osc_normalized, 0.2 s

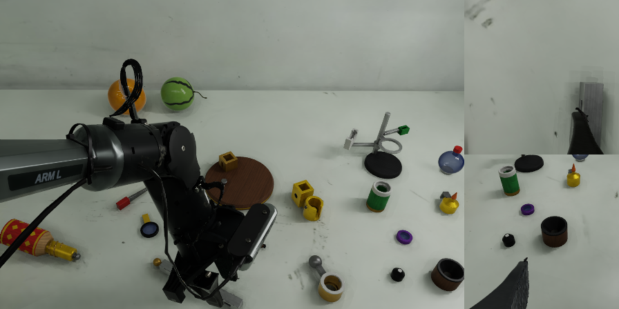R 170 -315 121, 91 -8 -40, -12 -99 -9, 100. L 286 33 47, -18 -30 -94, -89 46 3, 36. Camera 18 28 527, 74 -2 -67, -1 -100 1

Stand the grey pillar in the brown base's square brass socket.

[0.000, 0.000, 0.000, 0.000, 0.000, 0.000, -1.00, -0.006, -0.017, -0.055, 0.000, 0.000, 0.000, 0.29]
